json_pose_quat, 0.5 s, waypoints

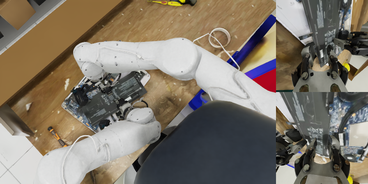R 447 -45 31, -26 6 -96, 94 -20 -27, 36. L 366 -33 34, 58 3 -81, 79 -26 55, 37. Camera 206 14 1002, 15 -15 -98, -70 -71 0
{"right": {"position": [0.447, -0.045, 0.031], "rotation": [0.109, -0.769, -0.625, 0.082], "gripper": 0.036}, "left": {"position": [0.366, -0.033, 0.034], "rotation": [0.171, 0.754, 0.582, 0.252], "gripper": 0.037}}

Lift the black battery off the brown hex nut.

{"right": {"position": [0.437, -0.044, 0.029], "rotation": [0.109, -0.768, -0.626, 0.083]}, "left": {"position": [0.376, -0.036, 0.042], "rotation": [0.174, 0.753, 0.581, 0.255], "gripper": 0.036}}
